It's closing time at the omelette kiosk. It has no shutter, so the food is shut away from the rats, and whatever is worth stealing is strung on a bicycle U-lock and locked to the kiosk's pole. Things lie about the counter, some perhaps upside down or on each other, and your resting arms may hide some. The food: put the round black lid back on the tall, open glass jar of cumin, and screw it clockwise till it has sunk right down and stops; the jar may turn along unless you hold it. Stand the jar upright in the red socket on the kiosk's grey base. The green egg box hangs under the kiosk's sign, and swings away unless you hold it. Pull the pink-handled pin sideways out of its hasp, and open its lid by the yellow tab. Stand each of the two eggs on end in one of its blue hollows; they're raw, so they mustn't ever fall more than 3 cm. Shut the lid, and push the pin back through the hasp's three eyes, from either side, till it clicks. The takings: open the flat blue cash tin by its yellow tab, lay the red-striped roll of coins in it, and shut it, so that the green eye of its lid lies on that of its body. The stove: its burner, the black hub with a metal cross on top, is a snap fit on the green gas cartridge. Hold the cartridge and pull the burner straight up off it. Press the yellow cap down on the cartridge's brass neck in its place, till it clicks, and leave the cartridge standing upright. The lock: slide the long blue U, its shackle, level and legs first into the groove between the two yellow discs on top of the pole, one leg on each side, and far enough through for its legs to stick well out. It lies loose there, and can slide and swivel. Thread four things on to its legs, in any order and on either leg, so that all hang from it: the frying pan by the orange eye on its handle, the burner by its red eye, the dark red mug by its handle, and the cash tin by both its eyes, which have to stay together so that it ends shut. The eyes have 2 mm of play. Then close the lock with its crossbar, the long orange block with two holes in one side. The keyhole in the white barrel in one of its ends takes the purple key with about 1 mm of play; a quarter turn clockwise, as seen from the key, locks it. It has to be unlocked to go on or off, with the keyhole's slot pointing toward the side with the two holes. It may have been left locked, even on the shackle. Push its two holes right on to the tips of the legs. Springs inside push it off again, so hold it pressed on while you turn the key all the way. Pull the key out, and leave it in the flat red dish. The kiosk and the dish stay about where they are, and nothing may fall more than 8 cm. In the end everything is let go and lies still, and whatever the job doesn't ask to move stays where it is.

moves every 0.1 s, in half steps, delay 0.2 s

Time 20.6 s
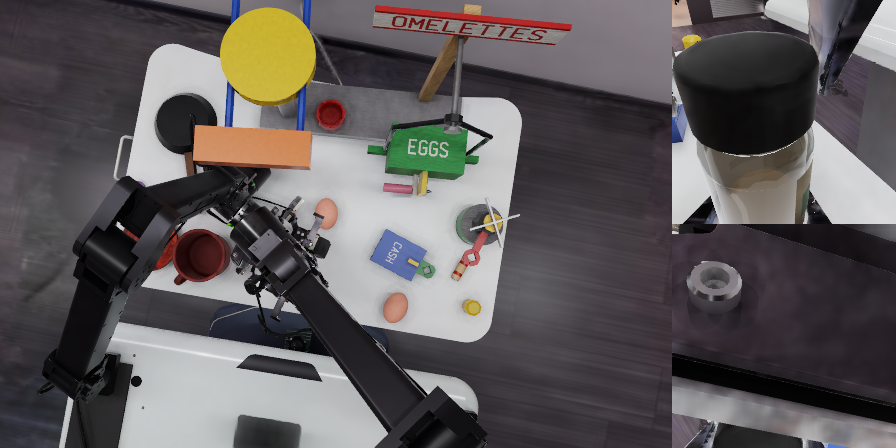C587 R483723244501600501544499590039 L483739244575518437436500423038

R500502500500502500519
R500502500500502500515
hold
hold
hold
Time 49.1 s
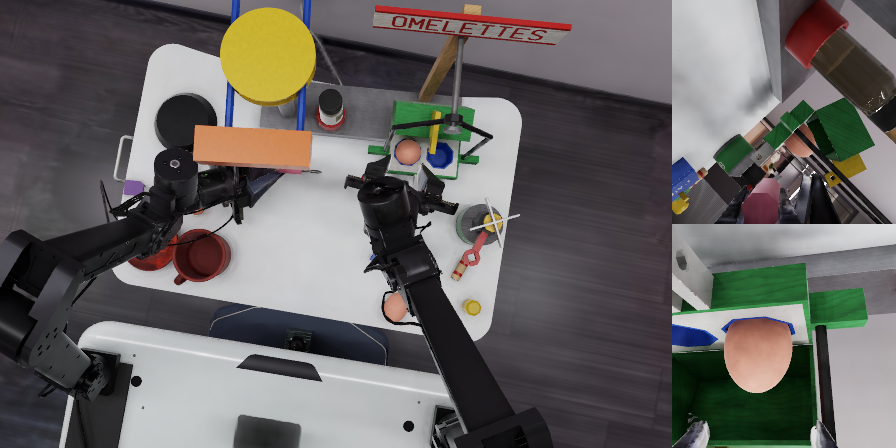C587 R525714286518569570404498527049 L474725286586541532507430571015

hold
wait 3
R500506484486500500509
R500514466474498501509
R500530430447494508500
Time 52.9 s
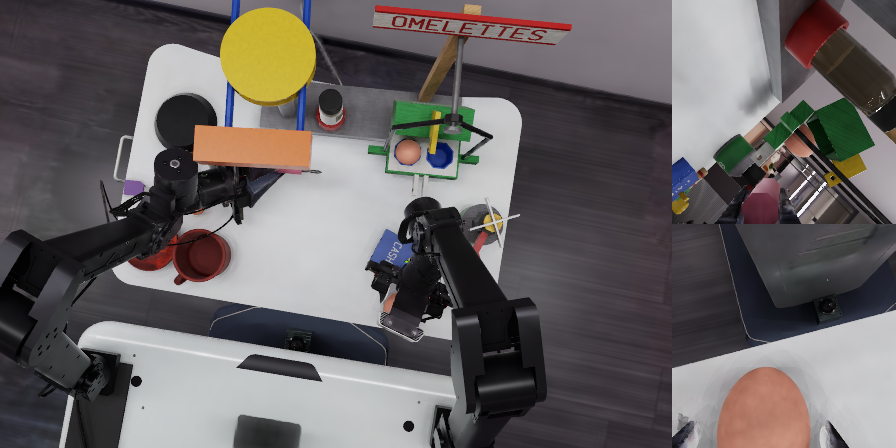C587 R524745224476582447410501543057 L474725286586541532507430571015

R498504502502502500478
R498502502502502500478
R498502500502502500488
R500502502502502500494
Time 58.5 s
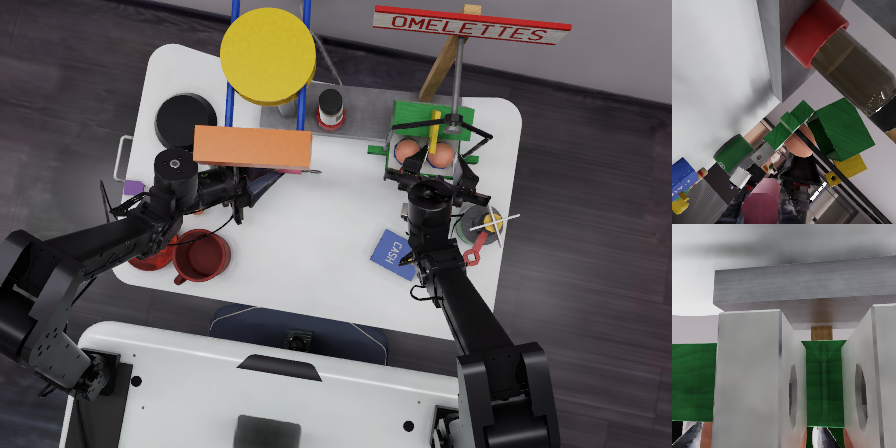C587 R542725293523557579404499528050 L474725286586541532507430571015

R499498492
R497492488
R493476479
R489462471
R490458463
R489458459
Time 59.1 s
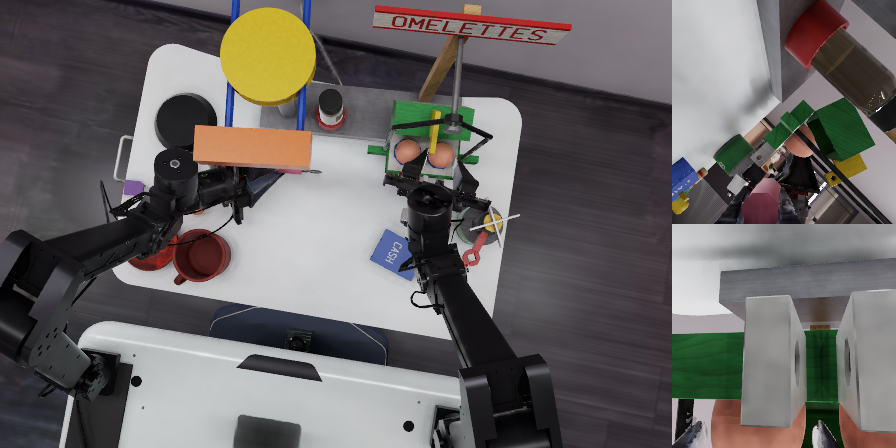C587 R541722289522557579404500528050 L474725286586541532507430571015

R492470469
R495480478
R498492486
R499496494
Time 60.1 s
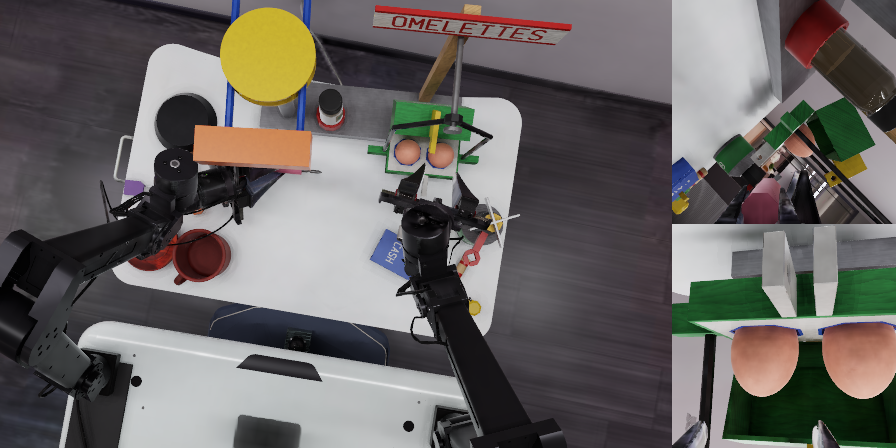C587 R539715283523558579404500528050 L474725286586541532507430571015

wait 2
R498496496505506511474
R493492495511512523474
R487484489523526546487
R480478488534536564500
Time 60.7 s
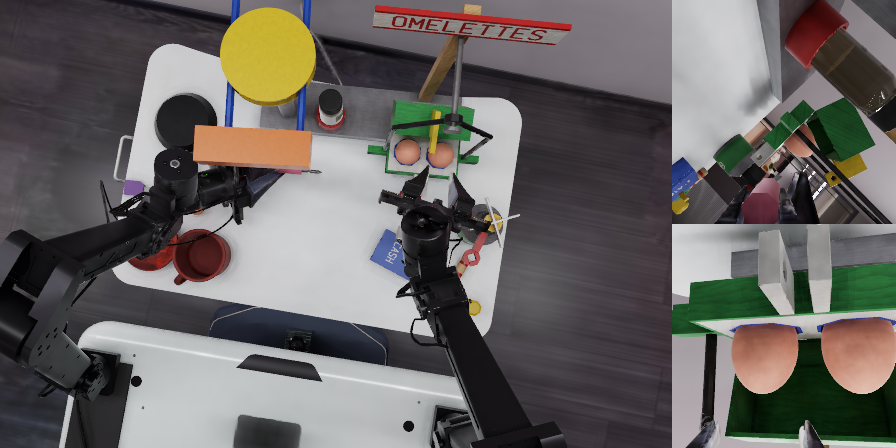C587 R538715282522557579405494531026 L474725286586541532507430571015

R478472486539540578500
R478470486542542584500
R476468487541542590500
R476468487541540592500
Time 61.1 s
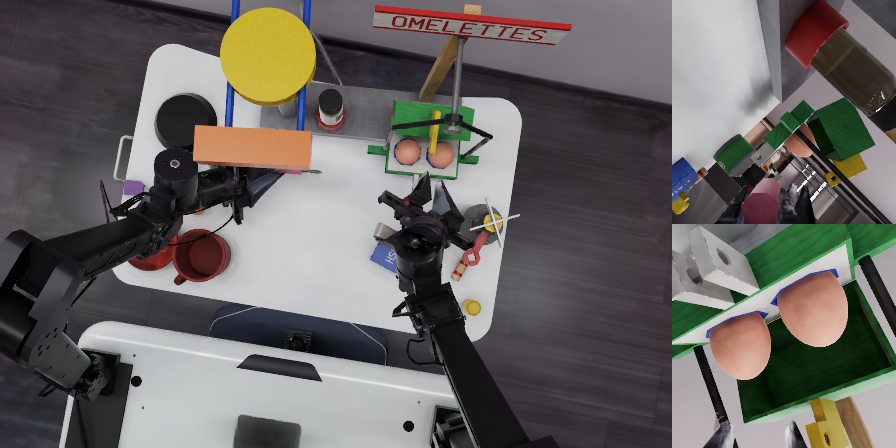C587 R535711278519548586428448546025 L474725286586541532507430571015

R478468486539536594500
R478468486540534596500
R483470494538530598500
R488472499538528600500
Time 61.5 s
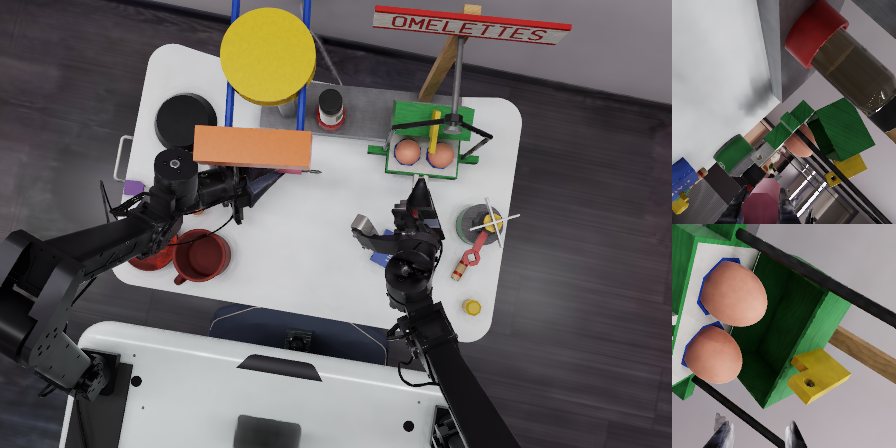C587 R530706275517537591480411540025 L474725286586541532507430571015

R495478513538526600500
R503484526536522600500
R508488533536518600500
R508486535536514600500
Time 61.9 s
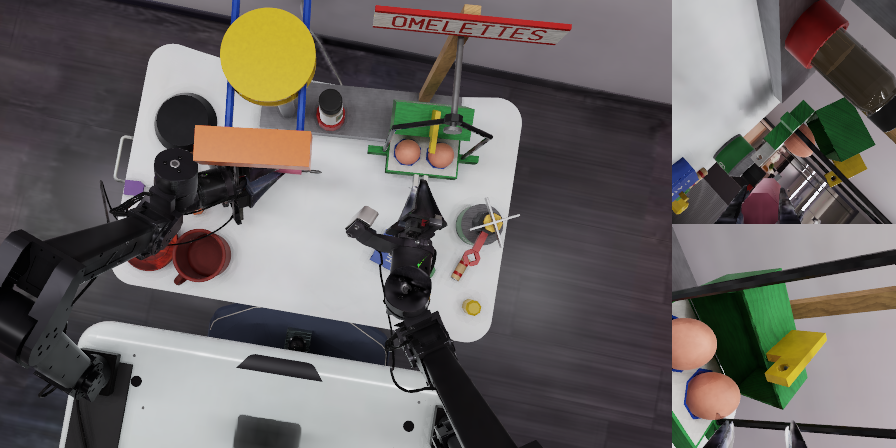C587 R530704276515526595542411517025 L474725286586541532507430571015

R506484536536510600500
R506482536538506600500
R506482536538504596500
R506482534537502592500
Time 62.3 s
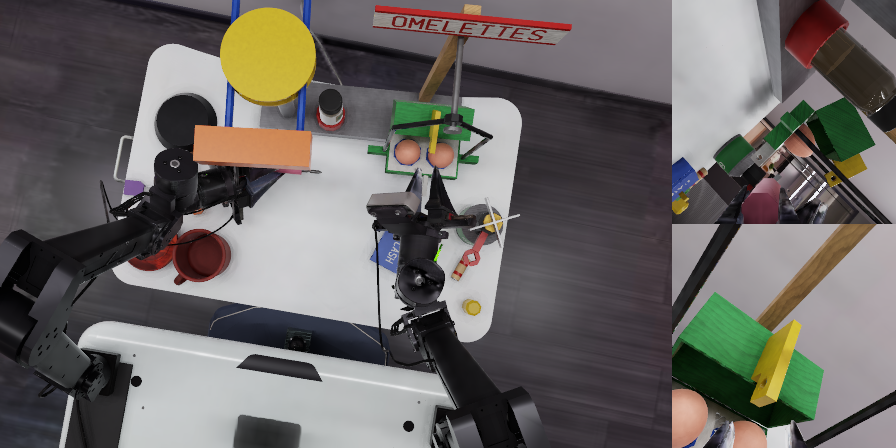C587 R533704283514514598587450495025 L474725286586541532507430571015

R505482526529498571500
R502484516522496552500
R497488508513496529500
R496492504507496511500
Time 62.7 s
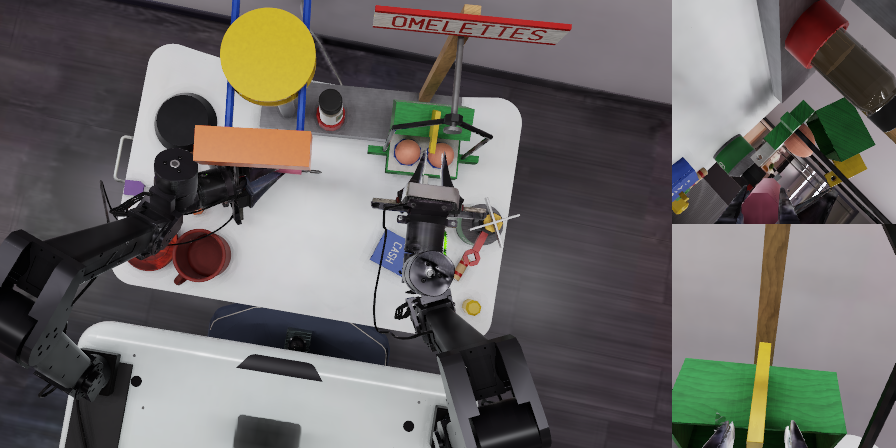C587 R535702287513503599599495487025 L474725286586541532507430571015

R496494502
R496496502
R496496500
R498496500
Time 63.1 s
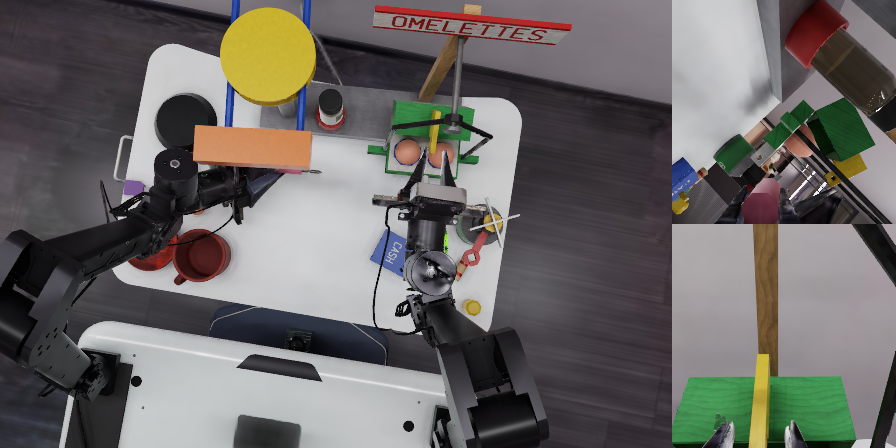C587 R535702288512502599599500488025 L474725286586541532507430571015

hold
hold
hold
hold
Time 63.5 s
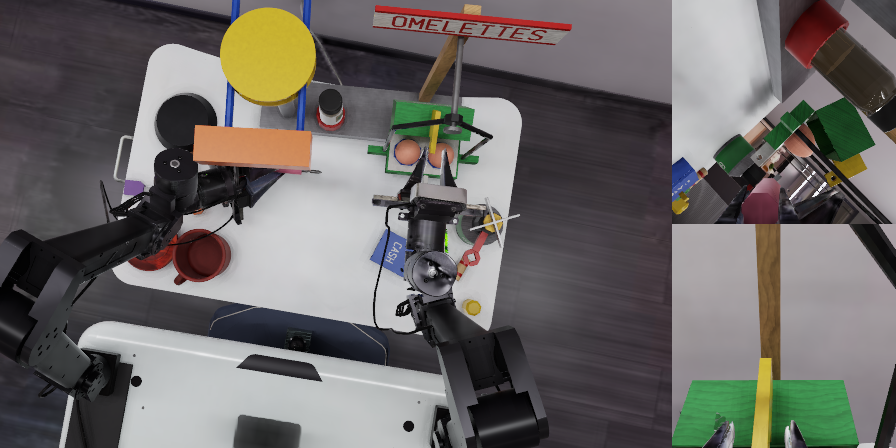C587 R534701288511501599599501489025 L474725286586541532507430571015

R501502508
R502502516498500500500
R502500534
R504504548496500500500
R504508554494500501500
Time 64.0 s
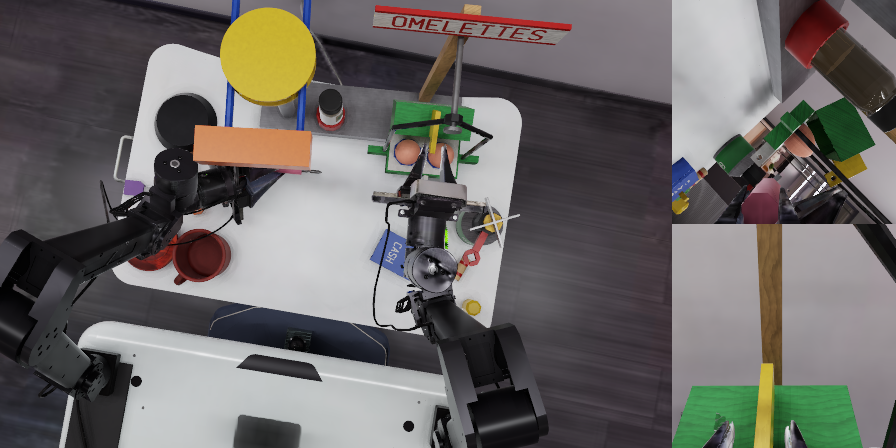C587 R534701291511500599599501489025 L474725286586541532507430571015

R504508552492500499500
R503508540494500499500
R501508526
R499508512
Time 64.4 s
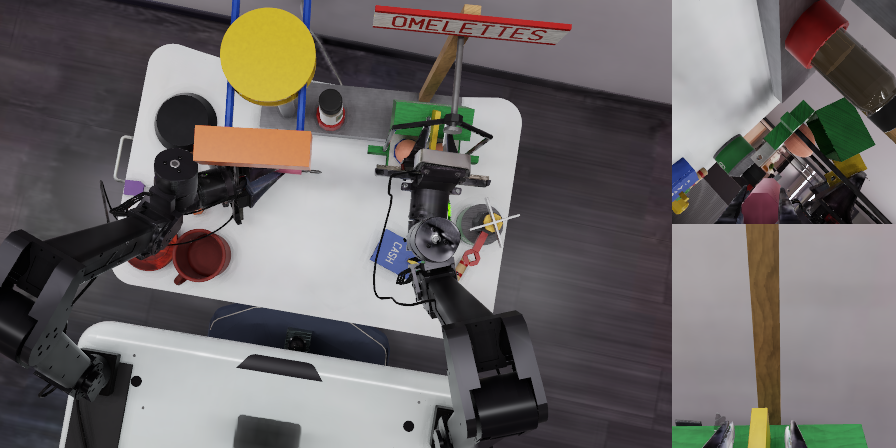C587 R536701301512502599599501488025 L474725286586541532507430571015

R501504506
R500502502498500500482
R500502502498500500482
R500502502498500500492
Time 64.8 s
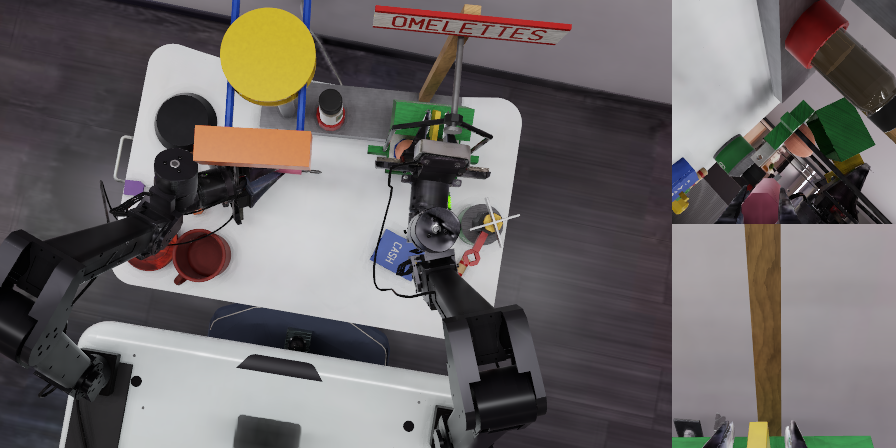C587 R536702302512503599599501488015 L474725286586541532507430571015

hold
hold
hold
R499504490496500500500
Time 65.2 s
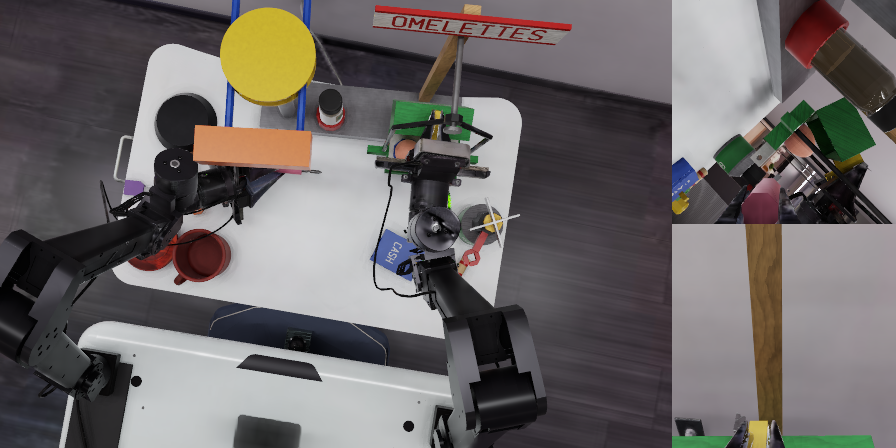C587 R536702303511503599599501489008 L474725286586541532507430571015

R498506482492500501500
R498516462484500502500
R496524448476500503500
R493536442470502504500
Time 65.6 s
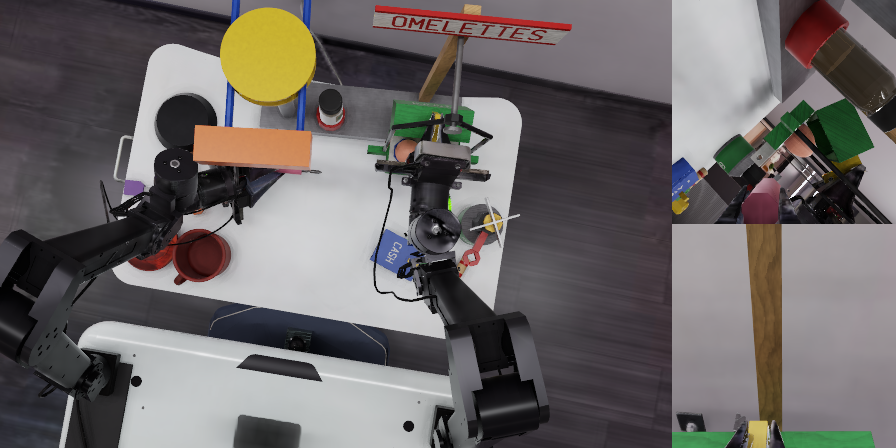C587 R535702299511508599599501489008 L474725286586541532507430571015

R493546440468502504500
R495558442468500502500
R498566446466500502500
R498572452466500502500
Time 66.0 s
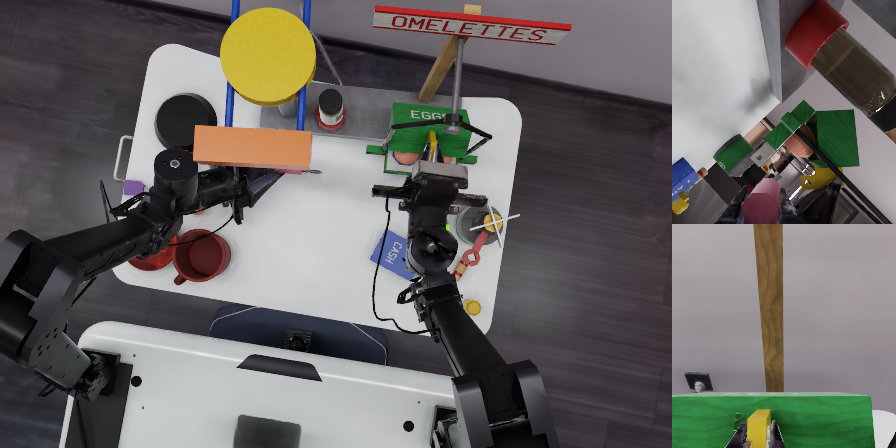C587 R534707288510525596599502489008 L474725286586541532507430571015

R497576458466500502500
R500568466470502500500
R501566472474500499500
R503564473476500499500
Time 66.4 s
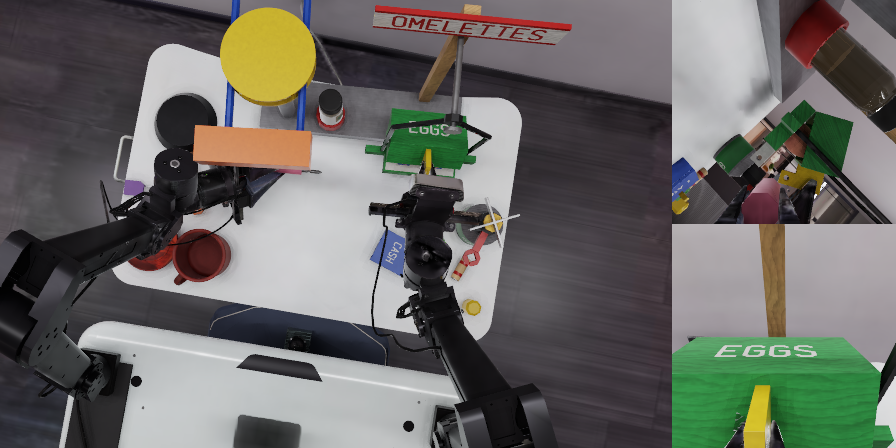C587 R533713283510535593599503488008 L474725286586541532507430571015

R501558478478500499500
R502548482482500498500
R502538486486500498500
R501526490490500499500
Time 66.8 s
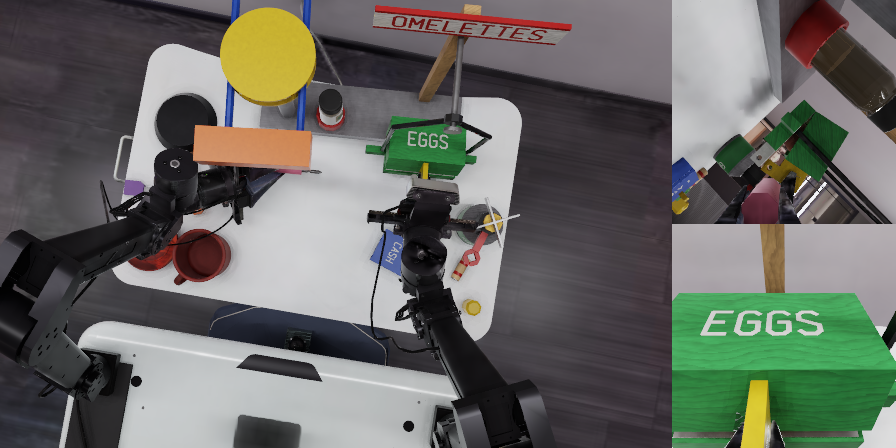C587 R533721280510544589599502488008 L474725286586541532507430571015

R501524492492500499500
R501526490490500499500
R501528490490500499500
R501522492492500499500
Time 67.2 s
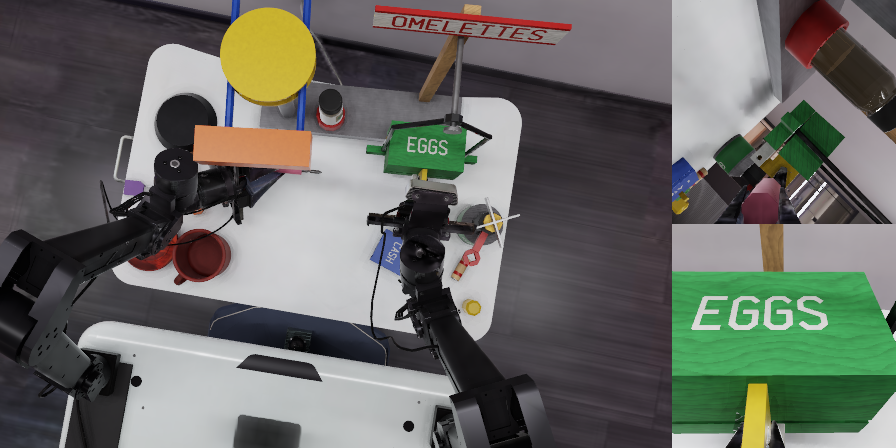C587 R533723279510547588599501488008 L474725286586541532507430571015

R503516494
R503516494
R501516492494500499500
R501516492
R501516494494500499500
R501516494
R501516492
R501516494
R503516494 L506500483
R503516494 L514502466
R501516494 L530502450
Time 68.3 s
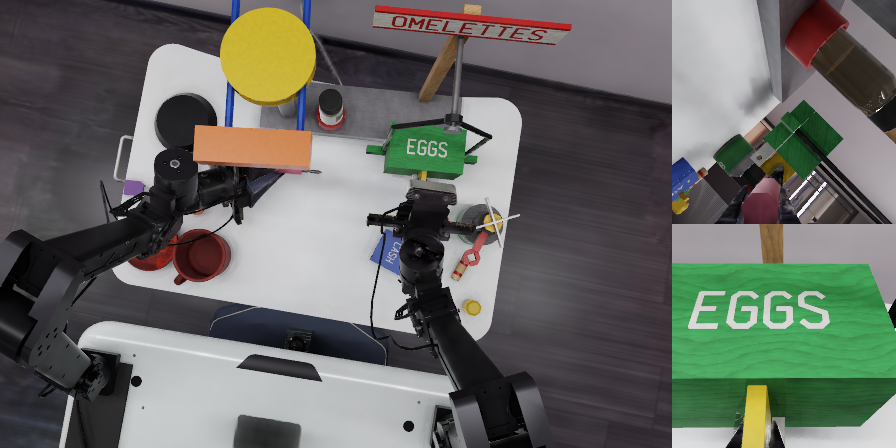C587 R533724279510548587599501488008 L474726283585542531508431572015

R501516492 L540496449
R501516492494500499500 L537496455
R501516494 L548500484
R501516494494500499500 L563504505
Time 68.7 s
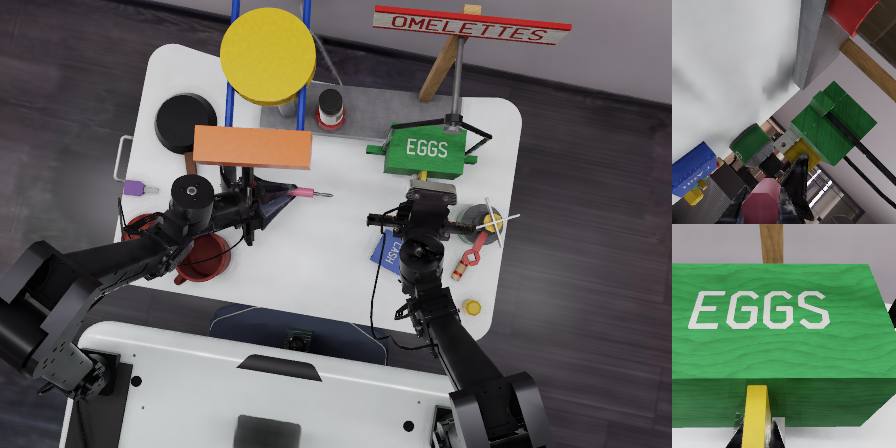C587 R533724279510548587599501488008 L481727274586542530509431572015

R501516494 L570510512
R501516494 L564512515
R501516492494500499500 L557510520
R501516494494500499500 L547510519
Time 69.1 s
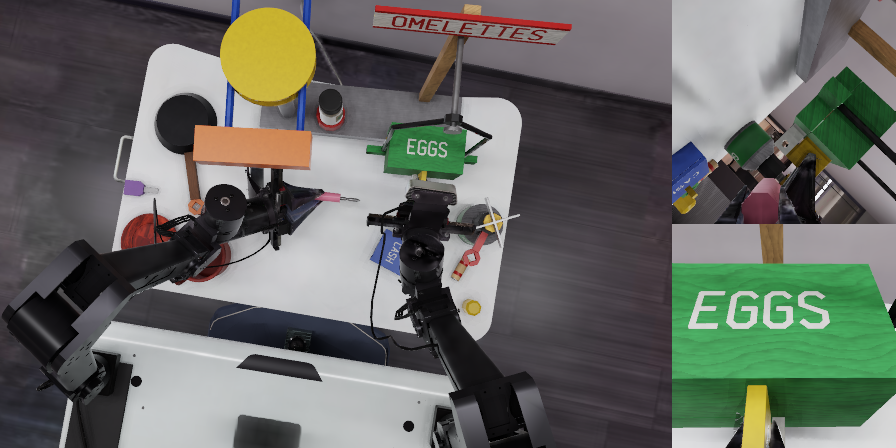C587 R533724279510548587599501488008 L493729275586541531508430570015

R503516494 L536512514
R501516492494500499500 L529510511
R501516492494500499500 L521506508
R501516494494500499500 L517504506
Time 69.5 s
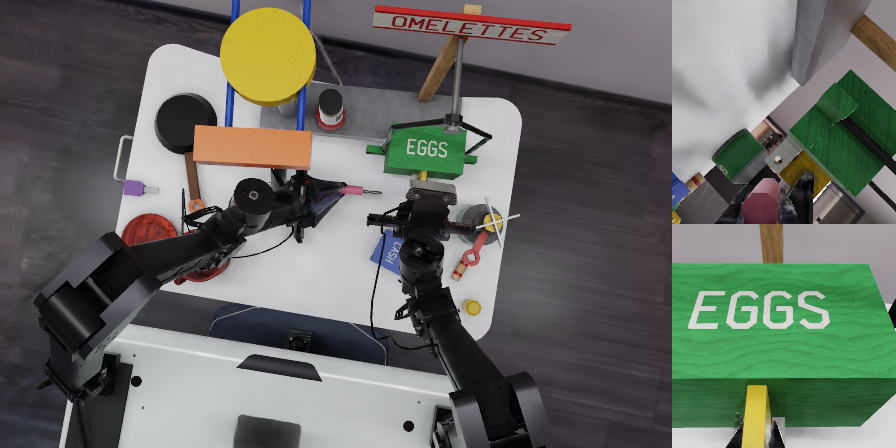C587 R533724279510548587599501488008 L501731278586541531508430571015

R501516494 L515506506
R501516492494500499500 L515506506
R503516494 L515504506
R503516494494500499500 L515504504500498502490
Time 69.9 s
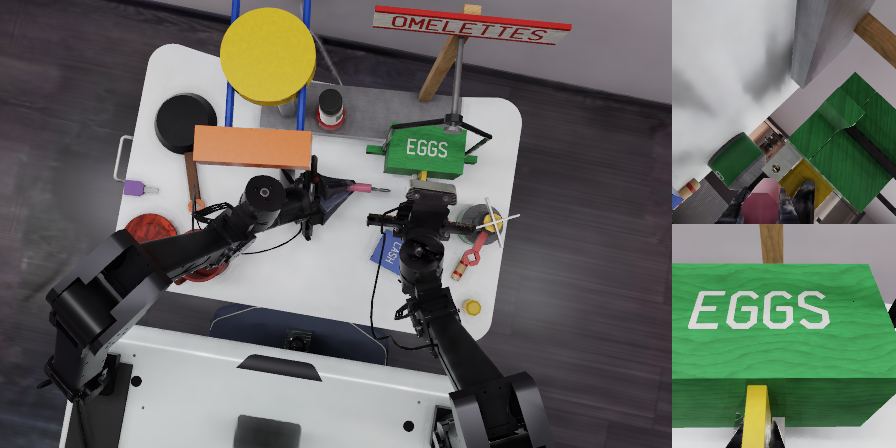C587 R533724279510548587599501488008 L504731279586541531508430571015

R501516494 L515504504
R501516494 L510502503
R501516492 L504502502
R501516492
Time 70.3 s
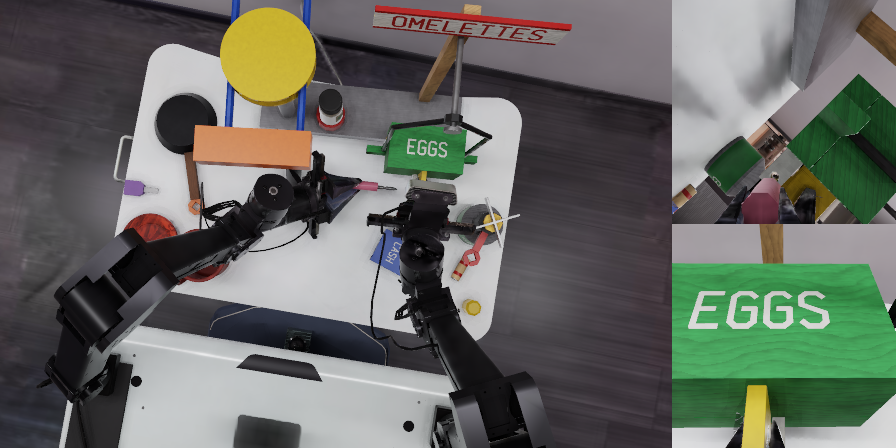C587 R533724279510548587599501488008 L507732279585542531509430571015

R501516494494500499500
R501516494494500499500
R501516494
R501516494
R501516494
R501516494
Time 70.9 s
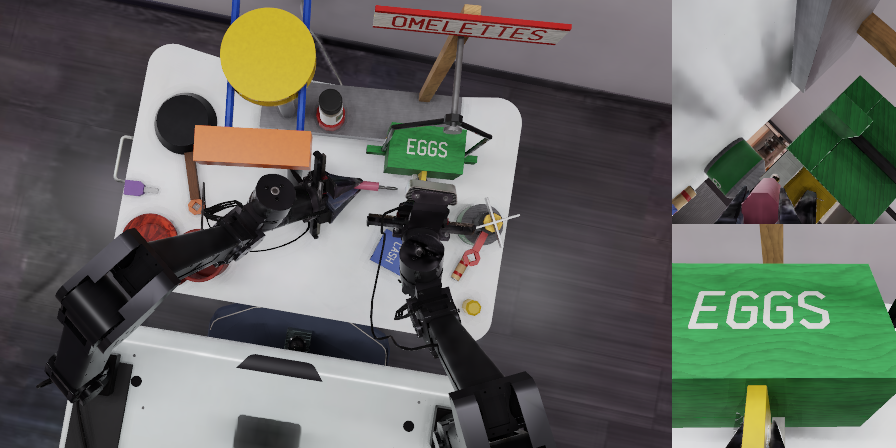C587 R533724279510548587599501488008 L507732280585542532508430571015

R501516494 L502498500
R501516494 L504498500
R501516494 L510498499
R501516494 L514498500
R503516494494500499500 L518500498
R503516494494500499500 L520500498
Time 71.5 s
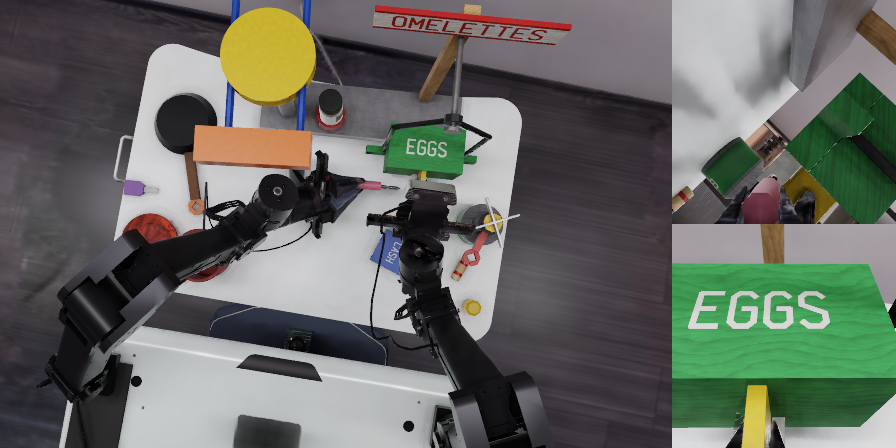C587 R533724279510548587599502488008 L509732279585542532508430571015

R503516494494500499500 L522500497
R503516494494500499500 L522500497
R503516494494500499500 L524500499
R503516494494500499500 L528502499
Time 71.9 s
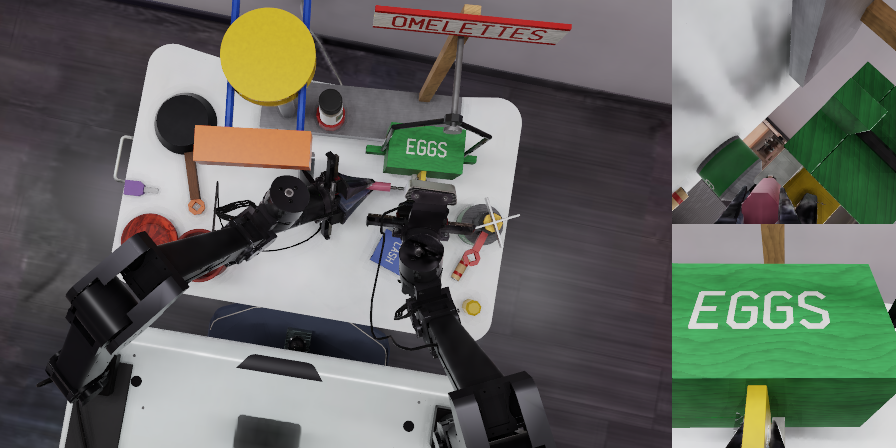C587 R533724279510548587599502488008 L513731279585542532508430570015

R503516494494500499500 L534498496
R503516494494500499500 L536498496
R499516494494498499500 L526498499
R499516492494498499500 L522496497
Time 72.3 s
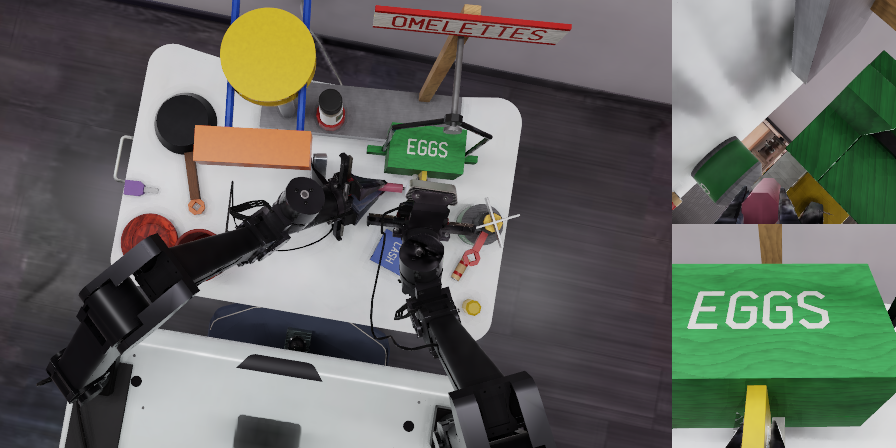C587 R533724279510548587599501488008 L519732278585542532509430571015

R499516492494498499500 L522496499
R499516494494498499500 L520496500
R495516495494498503500 L514498498
R491516495494496503500 L510498499
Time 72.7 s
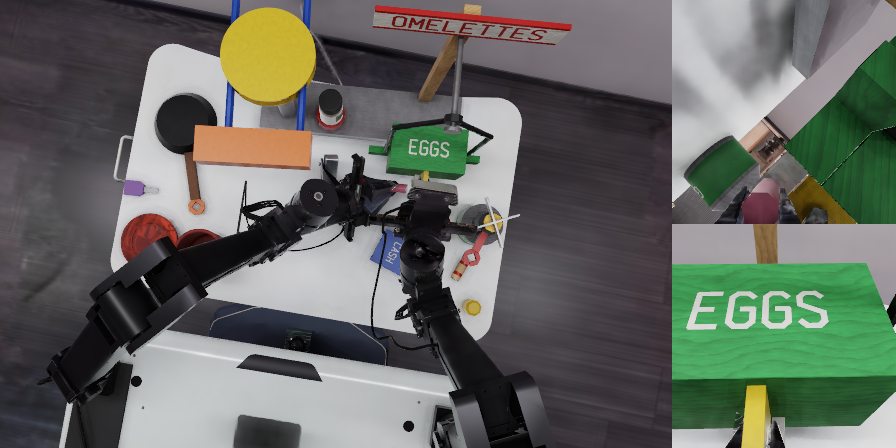C587 R534724279512548587599499486008 L523732278585543531509430571015

R489516493495494505500 L500496500
R487514493495494505500 L492498501
R485516496495494505500 L490498501
R487516495494494503500 L486498502
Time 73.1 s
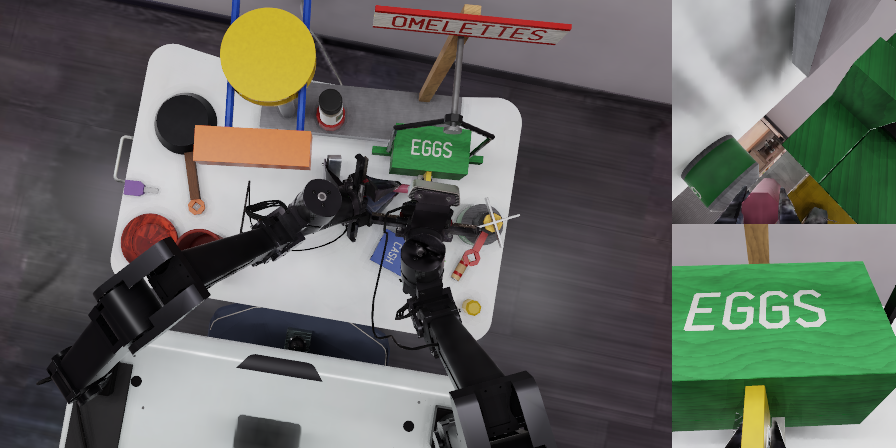C587 R535724279513548587599499486009 L523732278585542531508430571015

R491516493494496503500 L484498502
R495514493494496503500 L488498501
R499514492494498501500 L492498501
R499516492494500499500 L496496500
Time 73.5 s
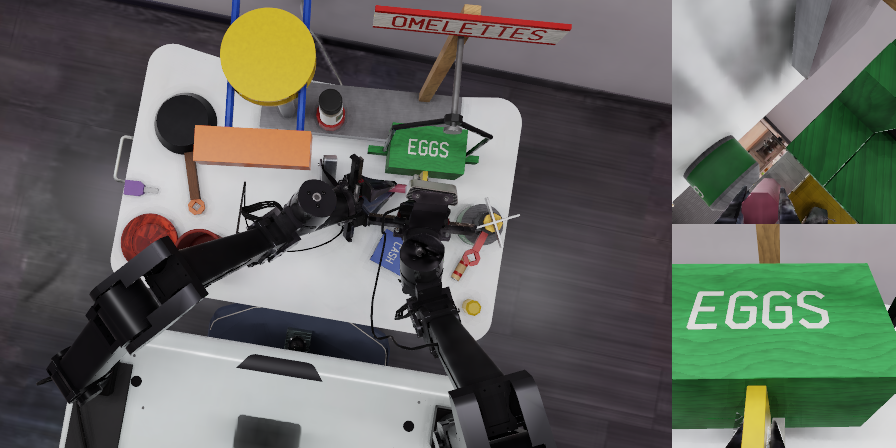C587 R533724279510548587599501488008 L521732278585542532508430571015

R499514494494500499500 L496496500
R501514494 L496498500
R501514494494500499500 L496498500
R503514494494500499500
R503514492494500499500
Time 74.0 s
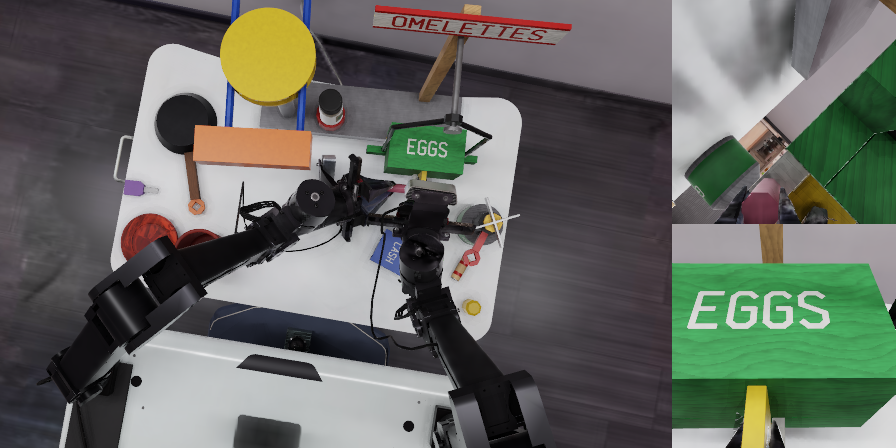C587 R533724279510548587599501488008 L521732278585542532508430571015

R501514492494500499500
R501514492494500499500
R503514494494500499519 L500498502500500500514
R503514494494500499519 L500498502500500500511
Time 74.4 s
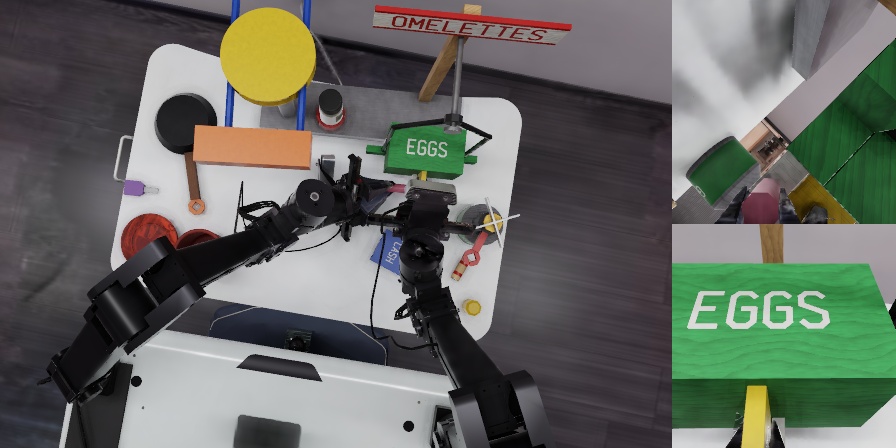C587 R533724279510548587599501488008 L521732278585542532509430571015

R500502498500500500511 L500498502500500500508
R498490504 L502496500
R498490504 L502496500
R498492504
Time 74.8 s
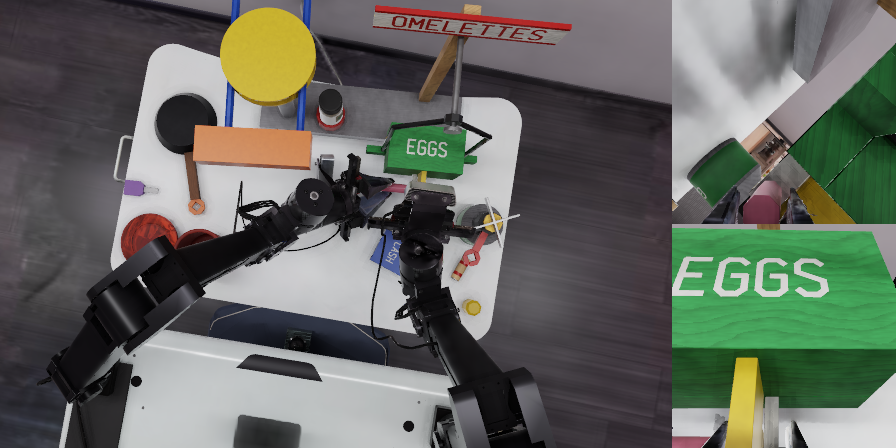C587 R533727277510552585599500488026 L520732278585543532509430571025

R498496502
R499492492 L492494497
R498488482 L481490492
R501478458497496492500 L465482480506504503500
